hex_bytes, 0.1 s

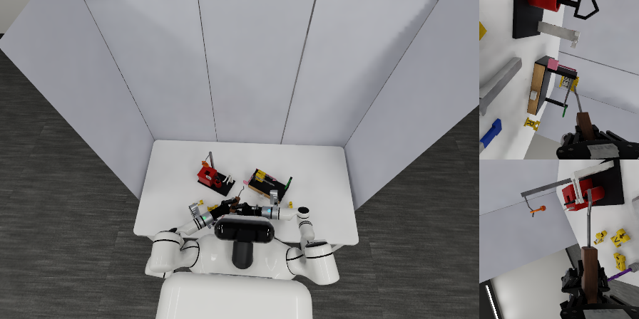R -24 1276 428, -98 15 14, 9 93 -36, 20. L -25 1291 467, 84 11 54, -11 -93 36, 20. Camera 1458, 0 88 48, 100 0 0

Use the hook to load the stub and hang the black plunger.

800800800800800800D17800800800800800800DB1
